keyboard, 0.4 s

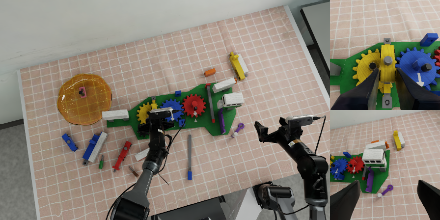R 374 920 196, -23 69 69, 97 14 18, 90. L -41 1092 262, -8 71 70, 99 -1 11, 25. Camera 1180, 0 97 26, 100 0 0

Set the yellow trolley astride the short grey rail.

L> d1 f1 i1 x25
